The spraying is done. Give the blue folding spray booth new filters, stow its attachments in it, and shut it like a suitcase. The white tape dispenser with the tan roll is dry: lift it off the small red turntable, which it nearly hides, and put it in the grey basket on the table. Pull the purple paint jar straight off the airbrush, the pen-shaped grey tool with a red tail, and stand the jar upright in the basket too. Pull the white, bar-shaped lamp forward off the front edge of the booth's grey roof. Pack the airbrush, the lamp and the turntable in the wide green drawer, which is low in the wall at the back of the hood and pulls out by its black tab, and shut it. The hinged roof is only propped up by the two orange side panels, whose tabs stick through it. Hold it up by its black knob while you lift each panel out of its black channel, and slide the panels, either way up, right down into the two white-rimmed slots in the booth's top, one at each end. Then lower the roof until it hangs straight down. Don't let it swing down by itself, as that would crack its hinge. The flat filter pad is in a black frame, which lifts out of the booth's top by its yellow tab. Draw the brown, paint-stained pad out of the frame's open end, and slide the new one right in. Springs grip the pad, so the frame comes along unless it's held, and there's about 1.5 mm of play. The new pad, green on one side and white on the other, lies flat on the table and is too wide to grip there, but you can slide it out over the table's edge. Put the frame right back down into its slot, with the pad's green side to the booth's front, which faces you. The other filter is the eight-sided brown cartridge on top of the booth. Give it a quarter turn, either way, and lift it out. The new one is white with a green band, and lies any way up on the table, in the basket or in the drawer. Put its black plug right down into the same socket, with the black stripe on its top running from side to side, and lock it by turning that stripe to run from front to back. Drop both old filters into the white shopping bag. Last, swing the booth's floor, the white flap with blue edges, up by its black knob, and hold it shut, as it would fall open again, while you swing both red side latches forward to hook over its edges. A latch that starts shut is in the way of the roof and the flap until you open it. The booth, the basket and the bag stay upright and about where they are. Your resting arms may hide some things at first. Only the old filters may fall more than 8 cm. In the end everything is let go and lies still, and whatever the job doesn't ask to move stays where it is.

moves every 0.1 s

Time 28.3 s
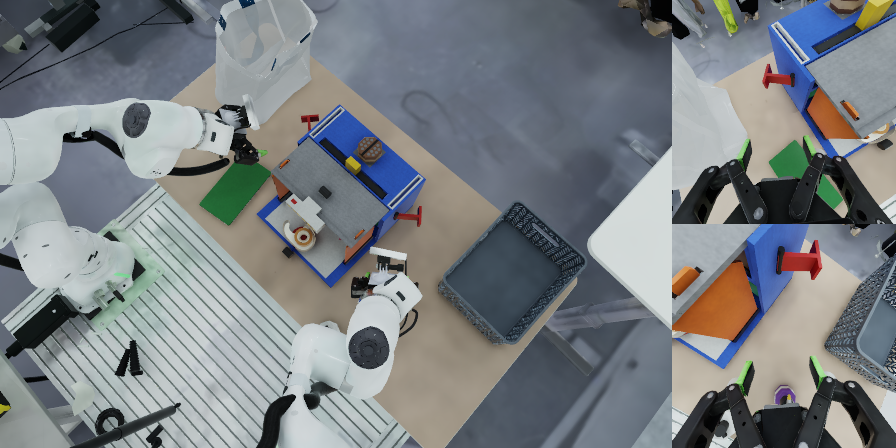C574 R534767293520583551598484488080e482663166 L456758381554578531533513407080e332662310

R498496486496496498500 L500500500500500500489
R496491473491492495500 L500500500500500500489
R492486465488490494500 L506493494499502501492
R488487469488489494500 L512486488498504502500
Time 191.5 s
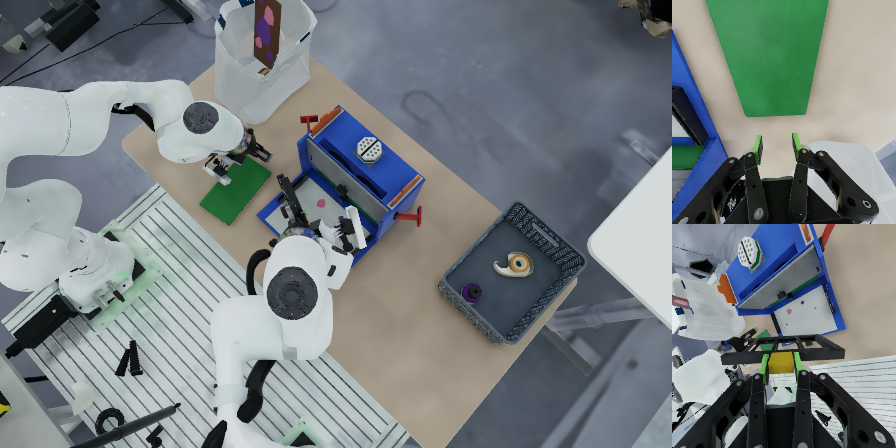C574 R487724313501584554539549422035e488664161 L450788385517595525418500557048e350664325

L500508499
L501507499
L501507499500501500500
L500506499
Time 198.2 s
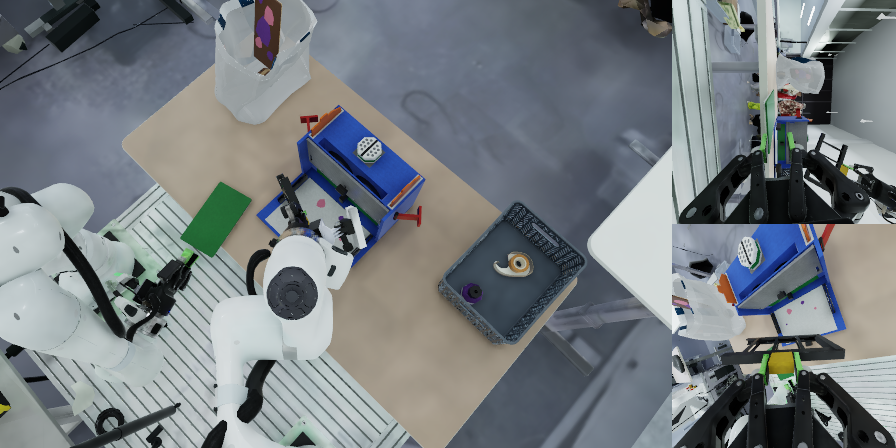C574 R487724313501584554539549422035e488664161 L408791313547503588499400504031e366674283

L502508499502502500500
L502507499502502500500
L502506499502502500500
L502506499
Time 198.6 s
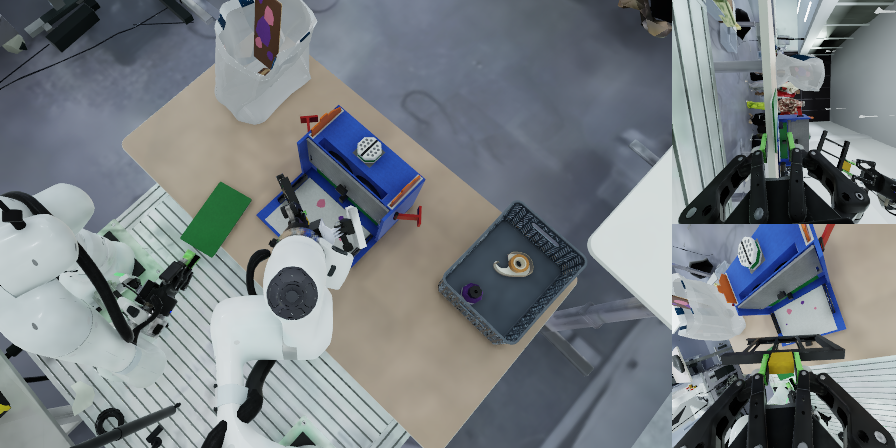C574 R487724313501584554539549422035e488664161 L408795313549501587500400501031e370677280

L502506499502502499500
L502503499
hold
L501499499
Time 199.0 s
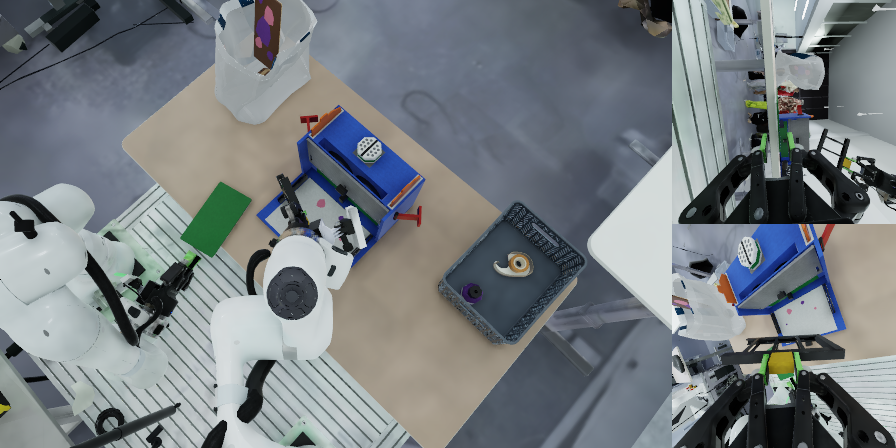C574 R487724313501584554539549422035e488664161 L408796313550500587500400499031e373679278

L501498500
hold
hold
hold
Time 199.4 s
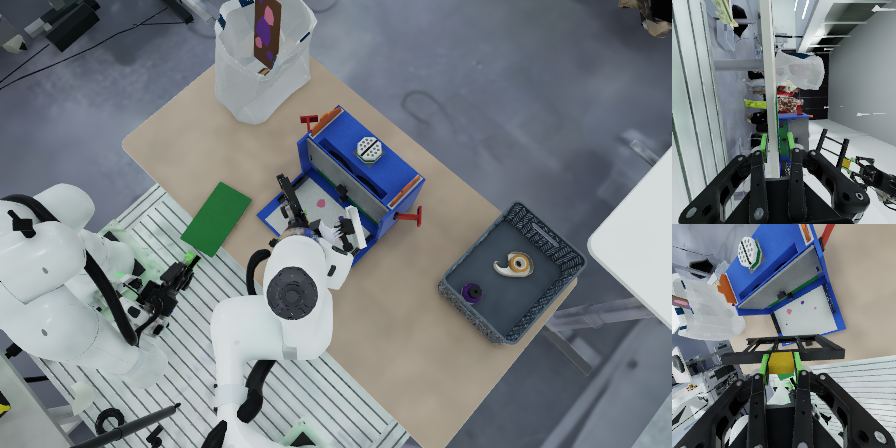C574 R487724313501584554539549422035e488664161 L408796313550499587500400500031e373679278

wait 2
L504500509
L508500518
L510501524
L510501523
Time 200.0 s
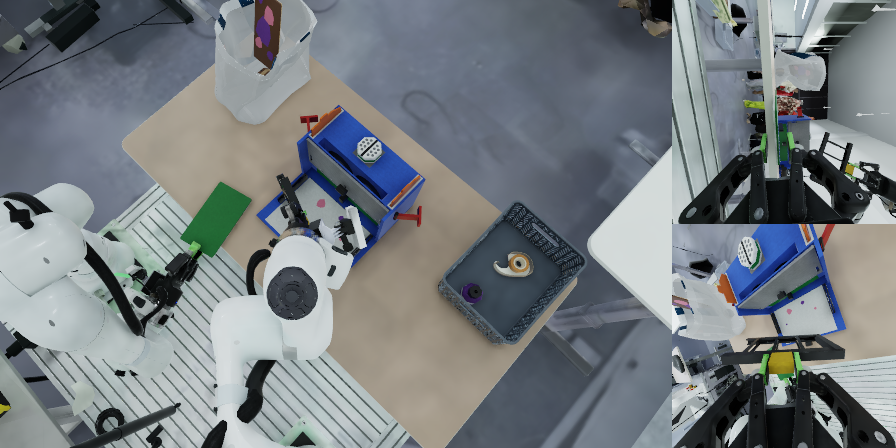C574 R487724313501584554539549422035e488664161 L412795320550499587499400499031e373678280

L505501512499500501469
L501501504499500501469
L500500498500500500472
L500500499500500500481
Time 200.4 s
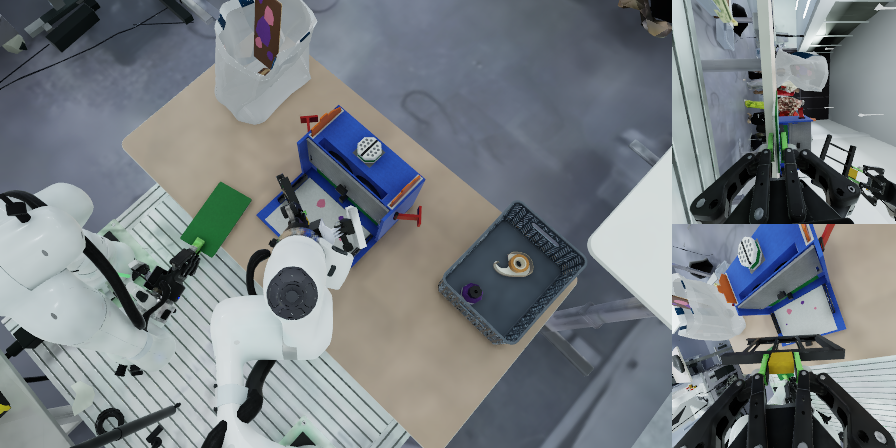C574 R487724313501584554539549422035e488664161 L412795322550500586500400500009e373677282

L500501499500500500489
L500501499500500500494
L500501499500500500494
L499501500500500500494
L499500500
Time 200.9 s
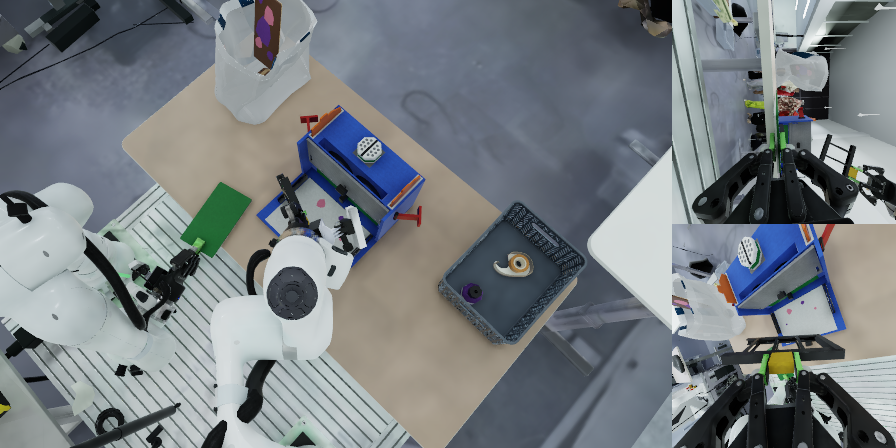C574 R487724313501584554539549422035e488664161 L412796322550500586500400500006e372677283

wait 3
L500490500
L500480500
L502475503496495500494
L504479507492490500494
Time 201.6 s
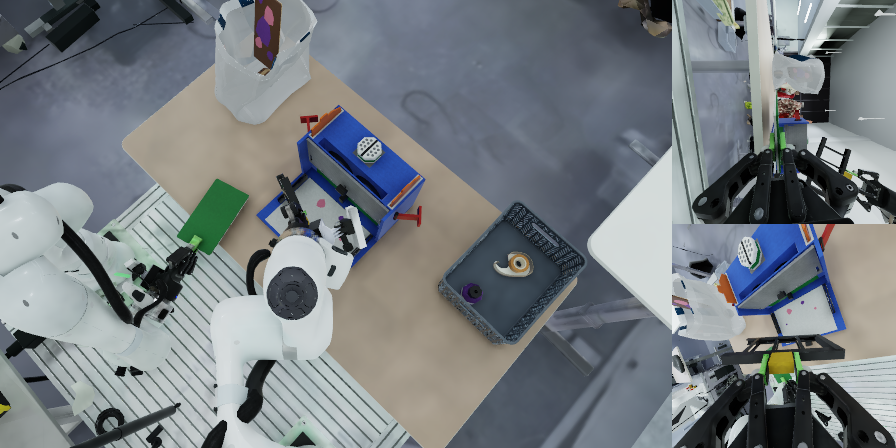C574 R487724313501584554539549422035e488664161 L412789322548501588499400502006e366672287

L507481510489486500494
L507480510488486499494
L503488505493492500494
L501496501
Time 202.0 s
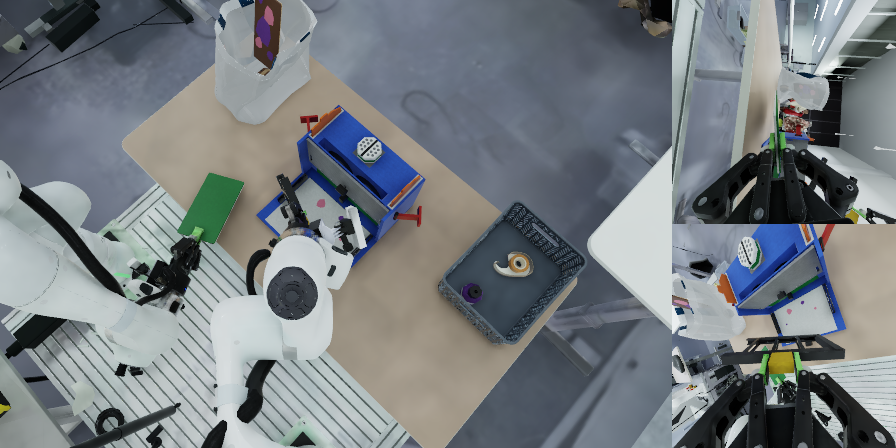C574 R487724313501584554539549422035e488664161 L415782326532515594496401517006e352665299

L498504500
hold
L502498500
hold
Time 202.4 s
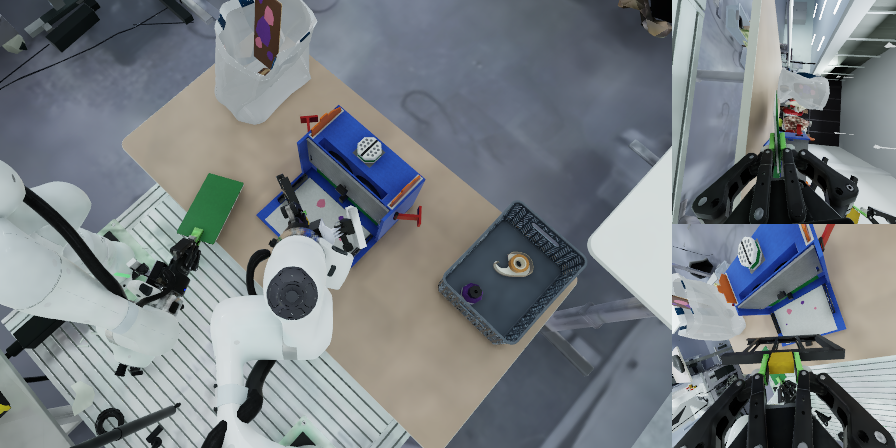C574 R487724313501584554539549422035e488664161 L415783326532514594496401516006e353665299

hold
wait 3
L502491504495494498494
L503481508490488497494
L505476510487485498494
